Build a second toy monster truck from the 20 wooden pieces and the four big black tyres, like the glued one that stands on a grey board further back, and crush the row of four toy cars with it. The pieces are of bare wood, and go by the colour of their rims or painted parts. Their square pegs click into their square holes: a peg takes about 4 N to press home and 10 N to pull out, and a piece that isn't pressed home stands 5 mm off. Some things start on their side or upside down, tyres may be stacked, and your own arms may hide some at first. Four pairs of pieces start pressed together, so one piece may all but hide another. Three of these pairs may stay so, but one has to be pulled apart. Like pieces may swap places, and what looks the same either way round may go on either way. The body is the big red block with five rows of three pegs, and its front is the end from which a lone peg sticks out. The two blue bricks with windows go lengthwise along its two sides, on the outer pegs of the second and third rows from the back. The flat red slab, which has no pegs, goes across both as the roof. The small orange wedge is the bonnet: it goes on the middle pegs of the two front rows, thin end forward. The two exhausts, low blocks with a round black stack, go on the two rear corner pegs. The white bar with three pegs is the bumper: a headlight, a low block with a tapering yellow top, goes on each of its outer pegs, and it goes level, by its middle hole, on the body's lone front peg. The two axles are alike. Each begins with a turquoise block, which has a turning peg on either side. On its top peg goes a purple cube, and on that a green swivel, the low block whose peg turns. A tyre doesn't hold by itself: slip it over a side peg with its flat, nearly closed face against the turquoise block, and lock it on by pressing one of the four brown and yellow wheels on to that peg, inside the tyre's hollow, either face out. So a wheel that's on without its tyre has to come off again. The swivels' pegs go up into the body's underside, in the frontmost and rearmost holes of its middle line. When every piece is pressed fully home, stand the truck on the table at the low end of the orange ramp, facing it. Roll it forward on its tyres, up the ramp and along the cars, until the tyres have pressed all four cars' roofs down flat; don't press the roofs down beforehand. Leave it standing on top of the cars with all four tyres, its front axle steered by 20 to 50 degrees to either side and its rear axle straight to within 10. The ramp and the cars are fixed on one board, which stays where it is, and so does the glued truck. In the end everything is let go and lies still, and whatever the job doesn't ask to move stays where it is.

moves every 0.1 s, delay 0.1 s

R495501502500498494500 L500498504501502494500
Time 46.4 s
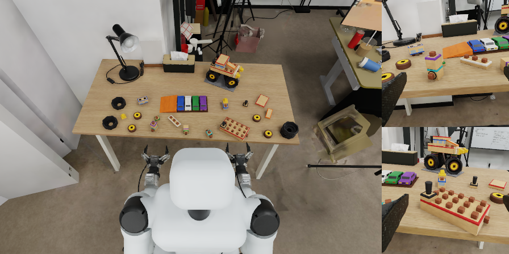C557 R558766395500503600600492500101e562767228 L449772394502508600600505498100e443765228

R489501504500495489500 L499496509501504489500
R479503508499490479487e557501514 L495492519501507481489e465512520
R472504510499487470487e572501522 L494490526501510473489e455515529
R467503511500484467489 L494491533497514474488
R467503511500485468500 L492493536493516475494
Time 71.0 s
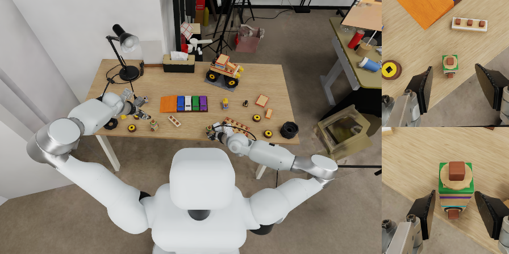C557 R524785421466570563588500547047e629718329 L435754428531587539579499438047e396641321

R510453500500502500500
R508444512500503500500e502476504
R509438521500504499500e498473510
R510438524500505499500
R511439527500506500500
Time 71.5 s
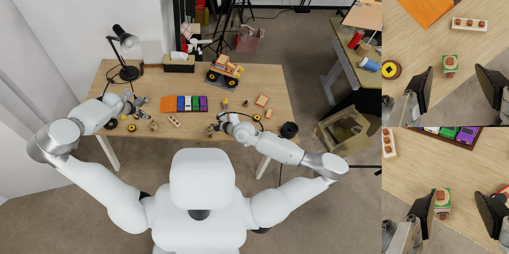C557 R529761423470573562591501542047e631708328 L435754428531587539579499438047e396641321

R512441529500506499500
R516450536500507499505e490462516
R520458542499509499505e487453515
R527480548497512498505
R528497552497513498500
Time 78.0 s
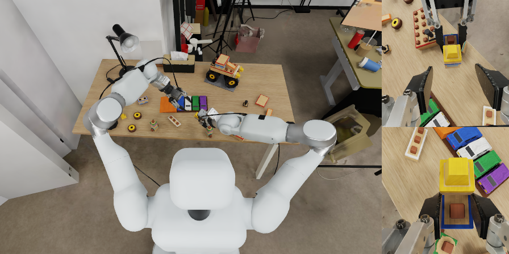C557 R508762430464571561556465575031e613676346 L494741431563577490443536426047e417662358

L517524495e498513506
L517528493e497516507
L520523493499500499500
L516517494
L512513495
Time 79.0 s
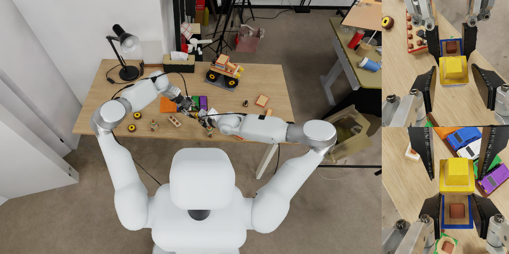C557 R508762430464571561556465575031e613676346 L506756429562577490443536426035e417670362

L501500499500500500489
L501500500500500500489
L501500499500500500489
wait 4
R500501500 L500499500
R500502500
R501503500e494488500 L501498500
R501503499e492484500 L501497500
R502504499 L502496500e496505500
R503505499499501499490 L502495500e495506500
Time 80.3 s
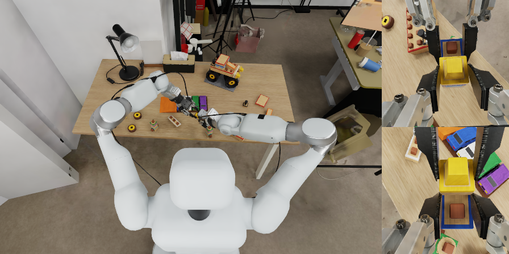C557 R508762430464570561556465575031e612673346 L506756429562578490444535425030e417670362

R503507499 L503493500
R504507499e493489501 L502491500501500498490
R504507500e492487501 L502489499
R505508501 L502486497
R506509502 L502484496
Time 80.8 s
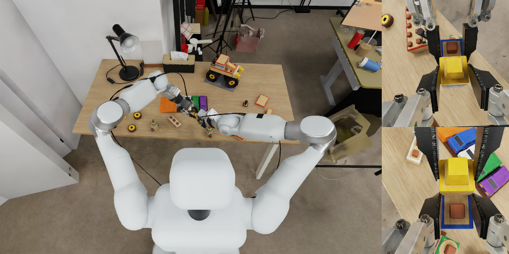C557 R506761430463570561557465575031e610669346 L504756429562578491444535425030e415671362

R507510503 L503483494500501498490
R509510503499501498490 L505483494e495500497
R507507503e496494501 L503488496500502500490e496502498
R502502501e495493500 L498497499
R502502501 L498499501
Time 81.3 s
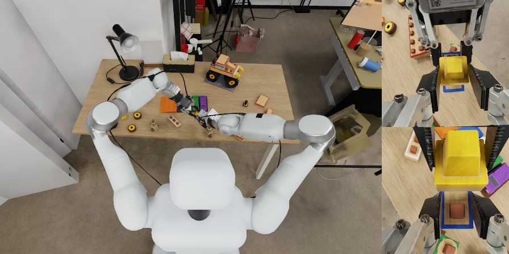C557 R508764431464571561557465575031e609668347 L505750426562577489443535426030e413670360

R502502501 L498500502
R501502500 L498500502
L498500502
L498500502
L499500502
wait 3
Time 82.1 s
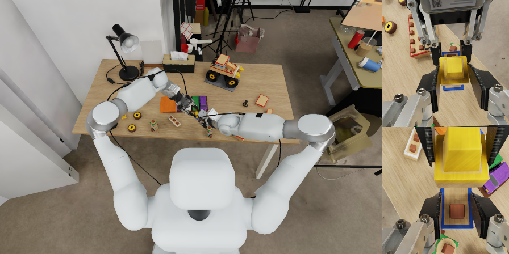C557 R508764431464571561556465575031e608668346 L505750426562578489443535426030e412671360

hold
R509499504500502501490 L491501503499496499490
R518499508498504502490 L483503506498492499490
R536499516496508504490 L465507511495484499490
R549498523495510505490 L452511514492479500490
R557502526494512505490 L444516517492477500490
R557505526494513505490 L445518517492476500490e468516482
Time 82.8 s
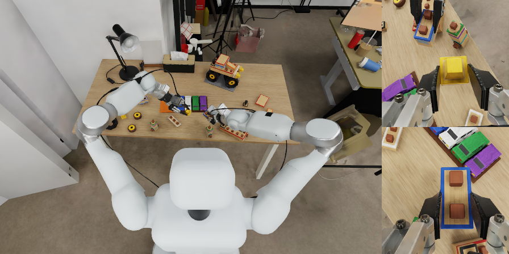C557 R523765437467573559566473570031e614670342 L490753432565576499464529411030e403673355

R556511526494512505490 L447522515492477500490e470519483
R556515525494512506490 L451523515492478498490
R556519524493512506490 L452525515492478498490
R554521524494512505490 L449529517493477500490
R551524523495511504490 L449532516493478500490
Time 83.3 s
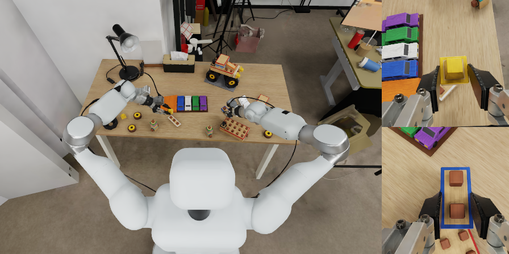C557 R550771449471577557581488557031e621675338 L463764442563576516505516401031e390680347

R549527521494510504490 L452533514493480499490e487521492
R546528520495510504490 L453535513493481500490e489523494
R544528520496510504490e500520508 L457533514494481499490
R528529512497506503490 L463531514495483499490
R516528507498503501490 L463533512495484500490
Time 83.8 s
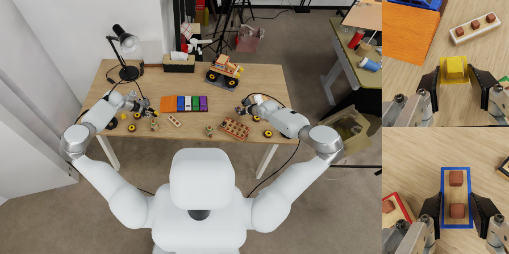C557 R572785459475580554590499543031e621683341 L440780449555579527539505408031e385689344

R504520503 L475532508496489500490
R500514501 L486530504498495500490
R499506501 L495523501
R499502500 L499516500e500513501
L500507501e499509500
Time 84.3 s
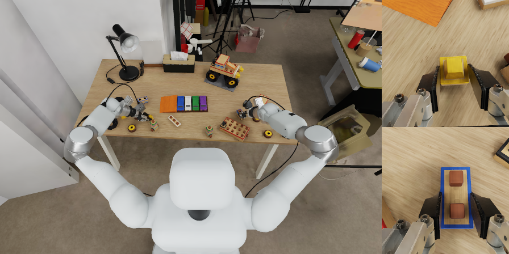C557 R575793460475581554591500542031e620687343 L431794451552580531551501414031e386695346

hold
hold
hold
hold
R499500500500500500517 L500499500500500500518
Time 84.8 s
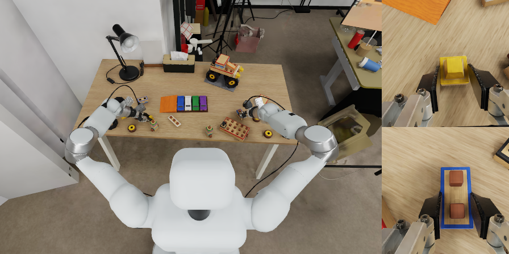C557 R575793460475581554591500542031e620687343 L431795452552580531551501414031e386697346

R500500500500500500517 L500499500500500500518
R500500500500500500514 L500500500500500500514
R500500500500500500505
hold
hold
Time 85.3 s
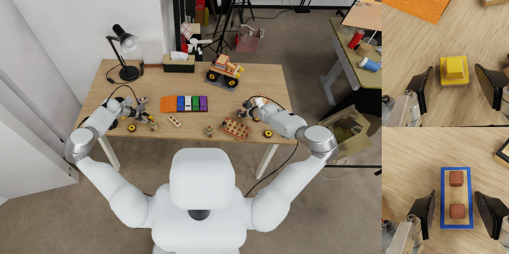C557 R575793460475581554591500542047e620687343 L431795452552580531551500414047e385697346

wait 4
R501495497 L493486496
R502490495 L485473492
R510478490501503500500 L483459491497500506508
R516469486501505500500 L486455489493500512508
R531465491501516501500 L498467496496501508506
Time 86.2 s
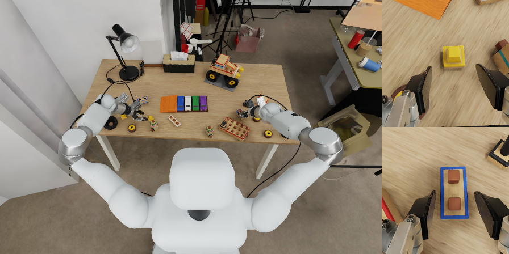C557 R577787457477580555592500539047e622685339 L425784448546584528552500414051e383692342

R543464498501526501500 L501488500
R548472500499530501505 L498505495e498505499
R548480501498531501506 L499504496e498505498
R550493501496529500506 L502502499
R551499501494528501500 L503501499
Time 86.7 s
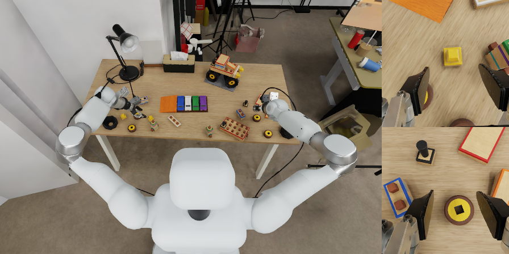C557 R601775456504582558600502490052e628682330 L424778448542587526551501414055e383687341

R545507503493524500500 L500502499
R538512504494519500500 L499502499
R522509502497510500500
R510502502499504499500
hold
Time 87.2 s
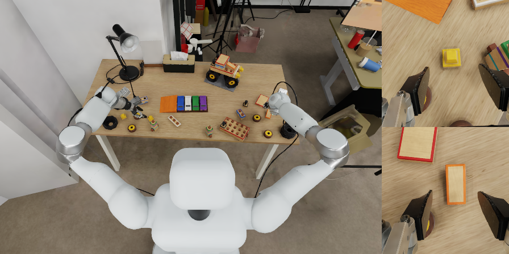C557 R618778456520587546591500459054e624682336 L425778448543587526551500414055e383687342

Re502504499
Re503504498
hold
hold
hold
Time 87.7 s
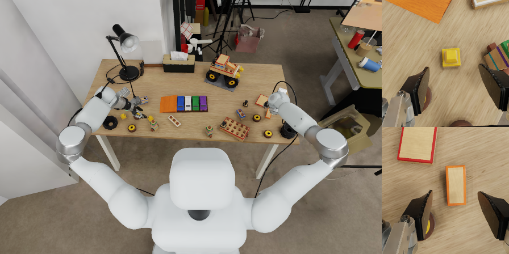C557 R618778456521587545591500458054e624683336 L425778448543587526551500414055e383687342

hold
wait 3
L502506501
L504511502
L508522504
L511529506
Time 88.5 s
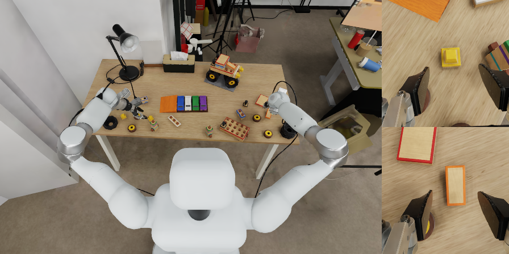C557 R618778456521587545591500458054e624683336 L426782448543587526551500414055e384689343

L512530506
L511527506
L509519506
L507514505
L504506504500500500463
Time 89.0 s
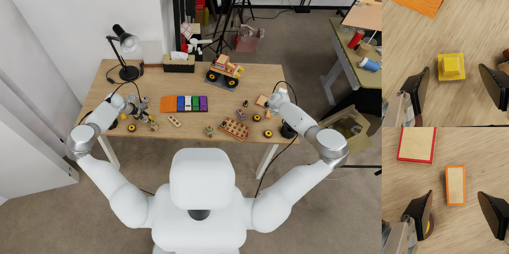C557 R618778456521587545591500458054e624683336 L431794451543587525551500414055e387694348

L502501502500500500463e500506500
L500499502501500499474e498505498
L500499501501500499489
L500500500500500500489
L500500500500500500489
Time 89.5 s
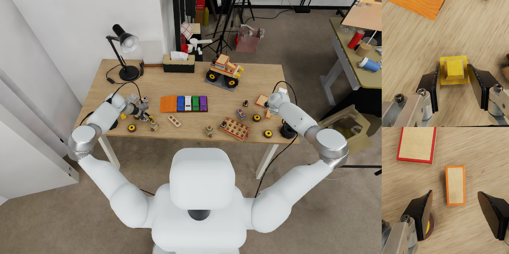C557 R618778456521587545591500458054e624683336 L432795451543587525550500414031e388696348

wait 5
L500494500
L500489500
L508473498500498500490
L516462496500497500490
L537462492501493499490
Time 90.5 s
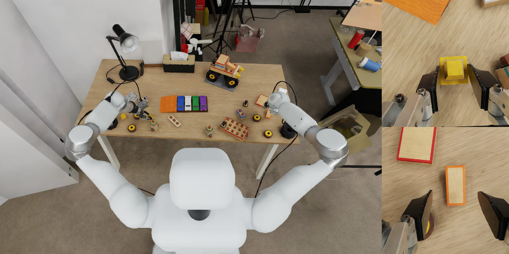C557 R618778456521587545591500458054e624683336 L432789451542587526553500415031e386693347

L552469488501489499490
L560495482500491499490
L558515484501492498490
L534518486499496499490
L515508490
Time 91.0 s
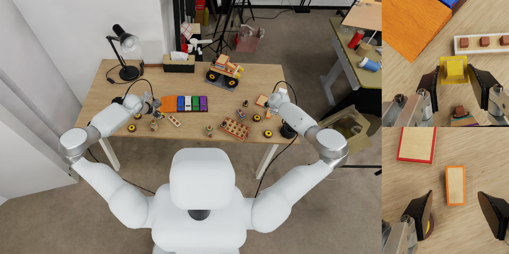C557 R618778456521587545591500458054e624683336 L453784446537586535568501427031e383691343

L503497501
L502497501
L501498501
L501498501
hold
hold
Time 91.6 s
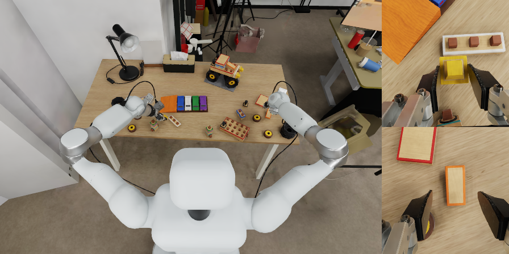C557 R618778456521587545591500458054e624683336 L455784445537586534568500426031e384692344

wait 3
L510503508
L521506517500501500490
L523508517
L517509514e520492519
L508507508e513490511
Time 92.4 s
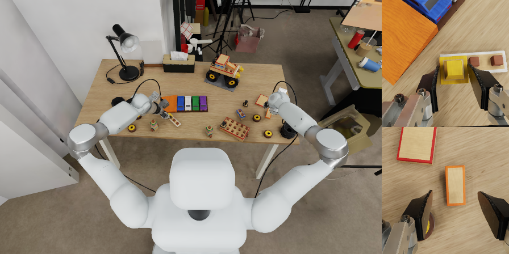C557 R618778456521587545591500458054e624683336 L463786451538586534567500426031e389693349

L498504503
L495502501
L498501500
L498501500
L498501500
hold
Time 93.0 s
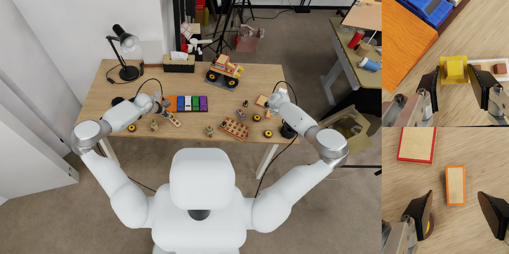C557 R618778456521587545591500458054e624683336 L464788452537586534567500426031e392691352

hold
L500502500500501500490
L500503500
L499504500
L500505500e507488504
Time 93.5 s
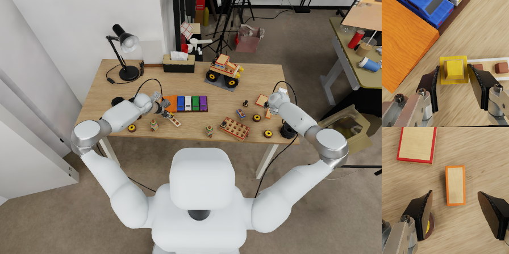C557 R618778456521587545591500458054e624683336 L464788452538586534567500425031e392690352

L500507499e509486505
L497506500
L497507500
L498509499
L498511498e508493505
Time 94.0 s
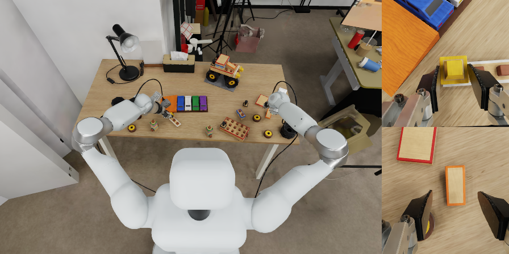C557 R618778456521587545591500458054e624683336 L464788453539586535566500425031e395687353

L498513496e509492505
L495515493498501503490
L495517492498500503490
L500500500500500500490
L500500500
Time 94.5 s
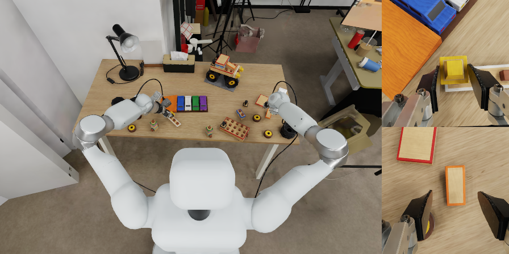C557 R618778456521587545591500458054e624683336 L465788454539585536567501425031e397685354

L499502499
L499502499
L500502499
L500502499
L499495498
L499488497
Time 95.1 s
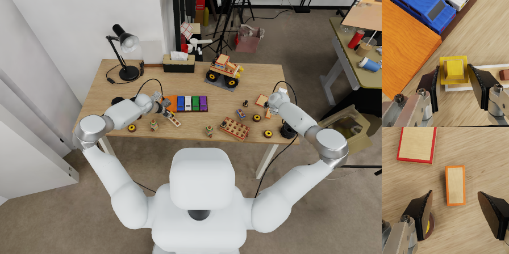C557 R618778456521587545591500458054e624683336 L465788454539585535566501425031e396684354

L491478490500500501490
L483472482
L479491478499500501490e486482481
L481512477e491490487
L489515484
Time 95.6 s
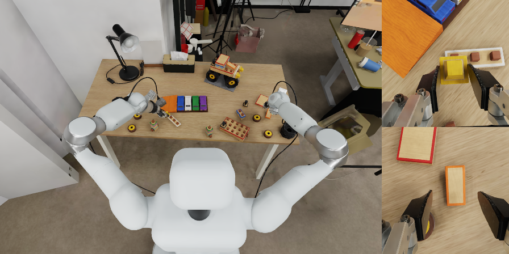C557 R618778456521587545591500458054e624683336 L458782448538586535567501425031e391679348

L496506494
L502498501
L502498500
L502498500
L502498501
L501498501
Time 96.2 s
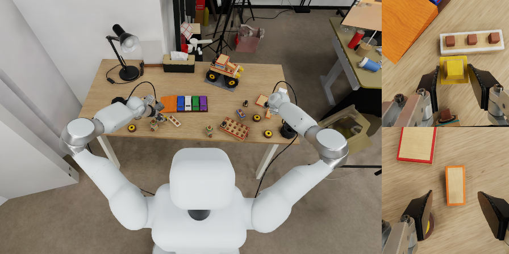C557 R618778456521587545591500458054e624683336 L455785444537586534567501425031e391678347

L501498501
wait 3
L510502509
L520505518
L521508518
L515510515499499501490e521501518
L507507508e514499511
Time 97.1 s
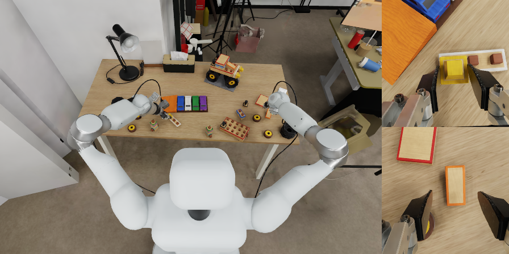C557 R618778456521587545591500458054e624683336 L463787450537586534566501425031e396679352

L500504503
L495503500
L496503500
L497503500
L497503500
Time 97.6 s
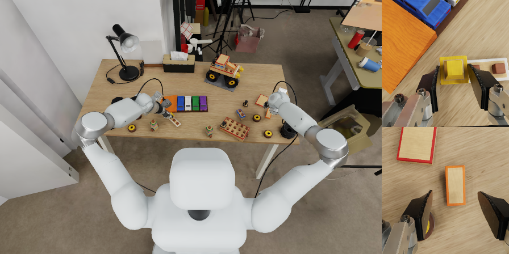C557 R618778456521587545591500458054e624683336 L464788452537587534566501425031e399679355

L498502499
L499501499
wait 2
L500501500
L500502500501501499490
L500503500
L499504500
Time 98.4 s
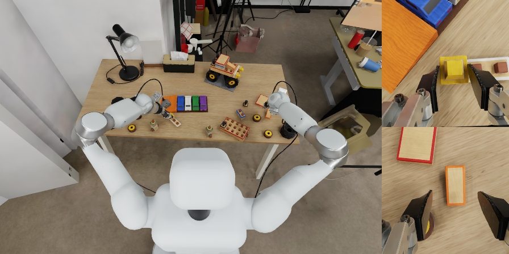C557 R618778456521587545591500458054e624683336 L464788452537586534566501425031e399679355

L501504500e507495504
L500506499e508494504
L499506500
L499504502
L499506500
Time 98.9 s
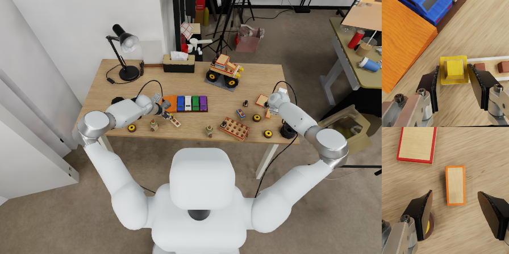C557 R618778456521587545591500458054e624683336 L464790452538586534566501425031e400678356

L499508498499500501490
L499509497
L498509497
L498509496498500501490
L498511495e505499503
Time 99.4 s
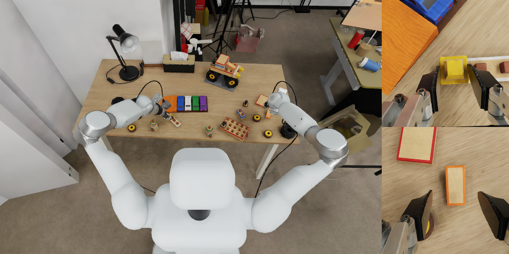C557 R618778456521587545591500458054e624683336 L464791452538586534566501425031e401679356

L497513494
L500500500500500500490
hold
L499502499
L499502499
L500501500
L500500500
L500500500500500500514
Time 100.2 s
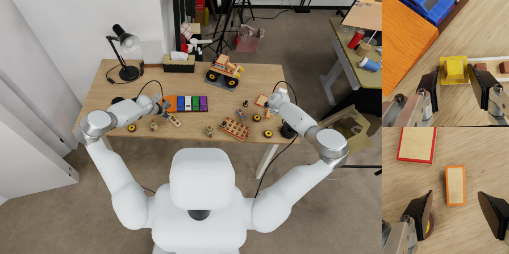C557 R618778456521587545591500458054e624683336 L464791453538586534567500425031e402678357

L500500500500500500508
L500500500500500500505
hold
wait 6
R501506501500499500500
R503511502
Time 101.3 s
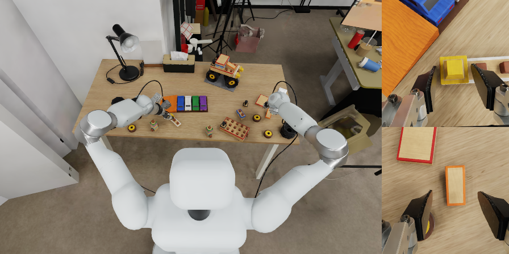C557 R618778456521587545591500459054e624684337 L464791453538586534567500425038e402678357

R505522504500498501500
R507529507500497500500
R508530508
R506526510
R504519509
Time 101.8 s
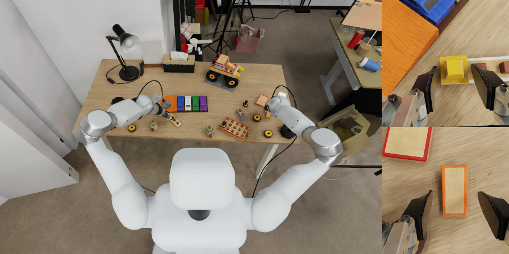C557 R621789460519587546592500462054e623688340 L464791453538586534567500425038e402678357

R504514507
R502507504500500500465
R501503502500500500465
R499501501500500500474
R499500500500499500489
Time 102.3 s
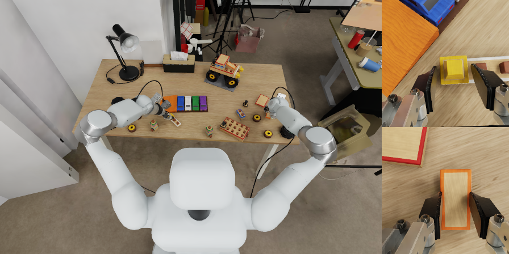C557 R623794462519587546592500461031e620690343 L464791453538586534567500425038e402678357

R498500500500499500489
R498501500500500500489
hold
hold
hold
